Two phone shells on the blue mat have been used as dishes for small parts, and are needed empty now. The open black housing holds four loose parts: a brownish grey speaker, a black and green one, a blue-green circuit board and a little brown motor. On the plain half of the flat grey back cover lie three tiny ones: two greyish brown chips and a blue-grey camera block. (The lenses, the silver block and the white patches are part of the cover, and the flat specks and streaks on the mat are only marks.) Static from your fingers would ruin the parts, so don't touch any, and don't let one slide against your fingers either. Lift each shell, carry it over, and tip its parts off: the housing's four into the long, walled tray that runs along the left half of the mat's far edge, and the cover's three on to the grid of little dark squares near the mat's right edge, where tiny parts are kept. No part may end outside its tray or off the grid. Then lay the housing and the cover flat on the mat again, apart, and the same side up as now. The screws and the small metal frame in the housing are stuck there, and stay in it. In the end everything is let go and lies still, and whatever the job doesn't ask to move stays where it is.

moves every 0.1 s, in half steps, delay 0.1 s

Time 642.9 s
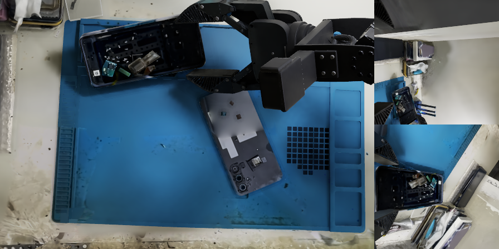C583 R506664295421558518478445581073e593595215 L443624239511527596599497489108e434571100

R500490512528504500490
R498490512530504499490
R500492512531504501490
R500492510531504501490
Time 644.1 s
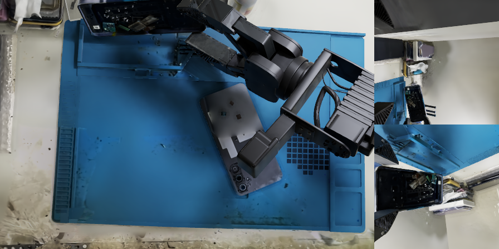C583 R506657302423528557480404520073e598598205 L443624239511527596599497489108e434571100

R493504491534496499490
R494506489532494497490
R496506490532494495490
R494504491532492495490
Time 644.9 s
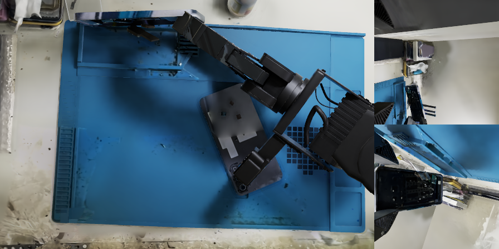C583 R504656299418509557472408474073e596600205 L443624239511527596599497489108e434571100

R491490493522492484490
R491486493524492484490
R491490491522490486490
R493492493520492487490
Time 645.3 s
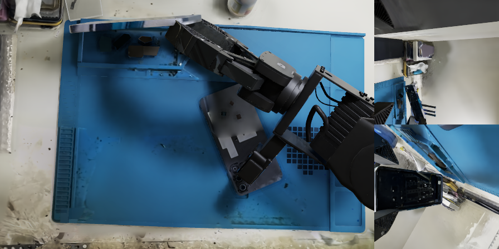C583 R503653297416509554465416459073e596600205 L443624239511527596599497489108e434571100

R495494497515494490490
R495496497507496493490
hold
hold
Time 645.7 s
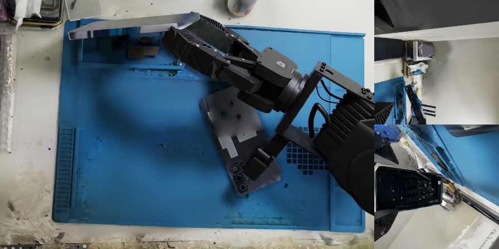C583 R502652297415509552462420453073e597599206 L443624239511527596599497489108e434571100

hold
hold
R500502498498502502490
R501502496495504505490
R500506488486508512490
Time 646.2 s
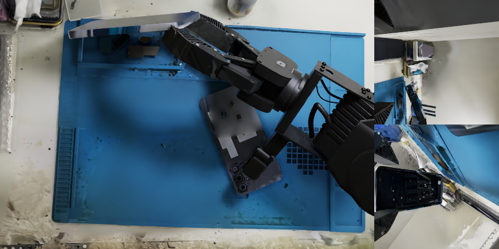C583 R502652297416509553463419454073e597599205 L443624239511527596599497489108e434571100

R504508487478514518490
R505514481475516520490
R505512479475518524490
R505514479474518524490
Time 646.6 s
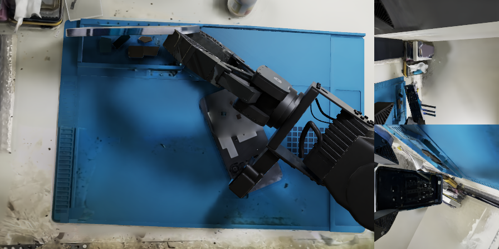C583 R503654294421506561471408472073e598602200 L443624239511527596599497489108e434571100

R500516476473516522490
R500514476473516522490
R500514476474518524490
R500512476474518524490
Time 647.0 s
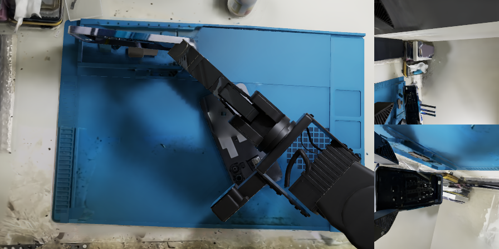C583 R504657289429506570487401496073e597605192 L443624239511527596599497489108e434571100

R500510474473518522490
R500506474473518522490
R498504472474518524490
R498504472474518524490
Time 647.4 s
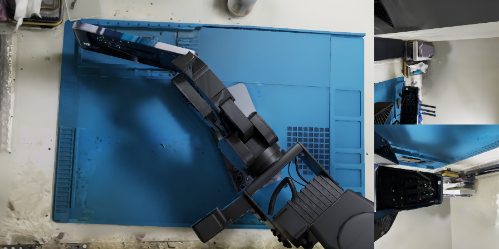C583 R504658285437509577502401514073e597607185 L443624239511527596599497489108e434571100

R497504470474516524490
R497504470474516524490
R500506472473518522490
R497508470473518522490
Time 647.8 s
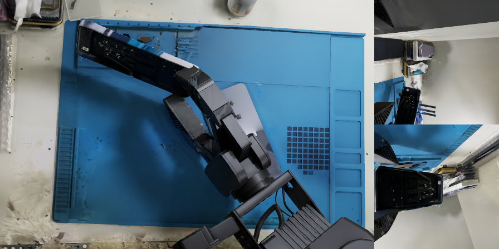C583 R504659280445514582521407531073e596609178 L443624239511527596599497489108e434571100

R495510468474518524490
R495512466475518524490
R495512466474518524490
R495514468474518524490
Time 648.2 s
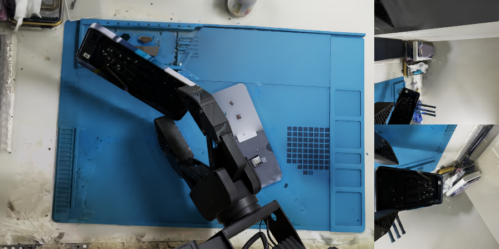C583 R503661274452522585541420543073e593611170 L443624239511527596599497489108e434571100

R493514469473518522490
R493516467473518522490
R492514465474518524490
R494516464474518524490
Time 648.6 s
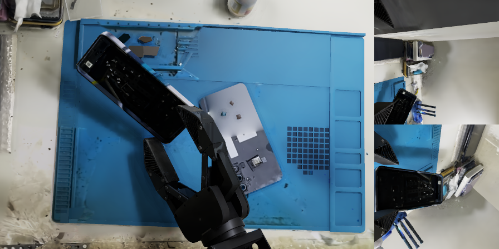C583 R501665266459532586561440552073e588612161 L443624239511527596599497489108e434571100

R493516467475518524490
R493516467475518522490
R491514467473520522490
R490512465474520524490
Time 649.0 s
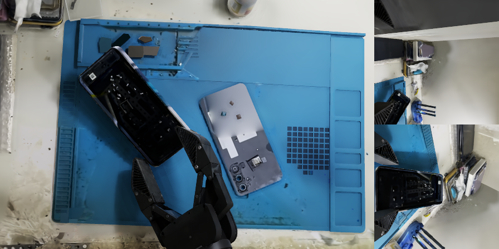C583 R499668260464541584576461552073e583613153 L443624239511527596599497489108e434571100

R490512465474518524490
R492516465473518522490
R489514467475518522490
R495510481484512513490
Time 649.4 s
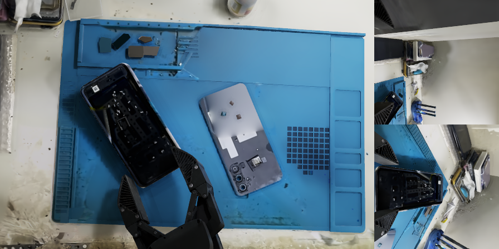C583 R497671253466550580586482548073e578613147 L443624239511527596599497489108e434571100

R497510484487510510490
R495510483486512514490
R495512481486510512490e495498493
R498508488491508507490e505500503
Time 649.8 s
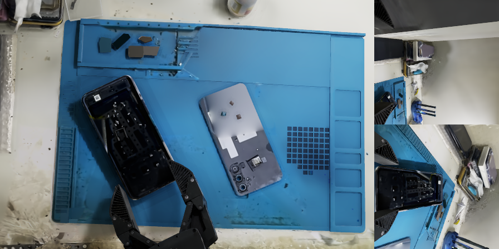C583 R496673250468555577590493543073e575612144 L443624239511527596599497489108e434571100

R497506492493504505490
R495508493493504507490
R497510492493504507490
R498512490495504505490
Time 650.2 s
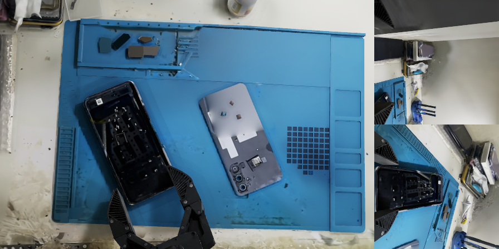C583 R495674249467557575591499541073e575612144 L443624239511527596599497489108e434571100

R501512494
R502512498e512502514
R502508498e513502516
R500506498
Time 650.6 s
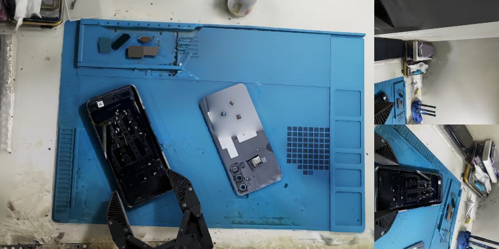C583 R495675249467557576592499540073e576613145 L443624239511527596599497489108e434571100

R499506496
R501506496
R501506496
R501506496
R501506496
R502506498
R502506498
R502504498
R502504498
R502504498
R502504498
R502504498498500500515
R502504498498500500515
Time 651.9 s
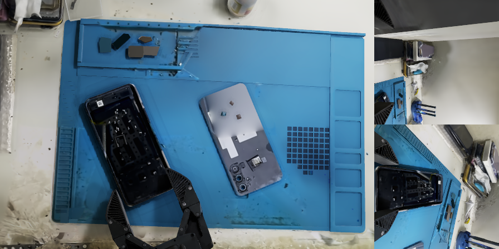C583 R495676248467557575592500540074e576613146 L443624239511527596599497489108e434571100

R502504498498500500513
R500500500500500500506
hold
hold
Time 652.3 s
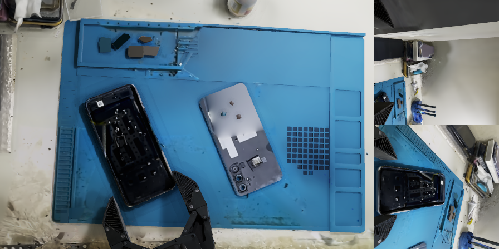C583 R495676248467558575592500540087e576613145 L443624239511527596599497489108e434571100

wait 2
R500486502
R500476502
R519462507496502499500
R538456510491502497500
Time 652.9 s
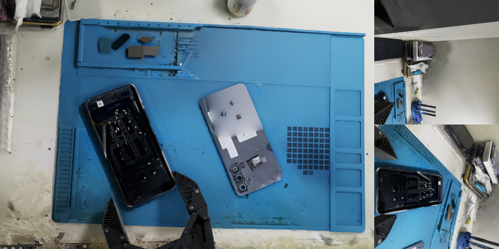C583 R497672248468561573592500540087e578612146 L443624239511527596599497489108e434571100

R558460521491502495500e534492513
R568476522487502494500e535494517
R567480524491502493500
R565478526491502493500
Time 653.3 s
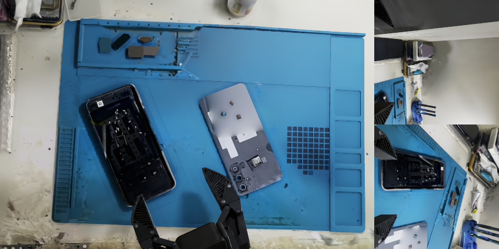C583 R510669250471569566592500539087e583611147 L443624239511527596599497489108e434571100

R568486522487502494500
R569482527489502494500
R544486521495502497500
R534486521498502498500
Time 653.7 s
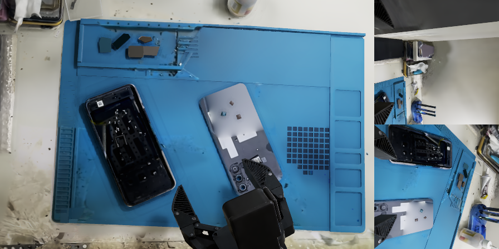C583 R520668252475575561592500538087e585611150 L443624239511527596599497489108e434571100

R532492511493500497500
R535486519495502497500
R527486516496502499500
R523488515
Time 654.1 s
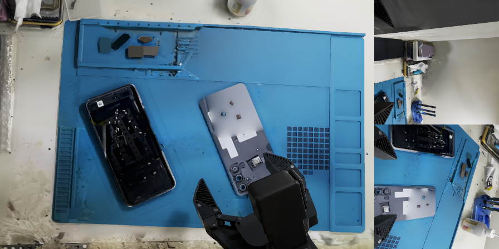C583 R527667253476579557592500538087e585611152 L443624239511527596599497489108e434571100

R516490514500500498500
R509494509
R507490509500500500500
R509492507
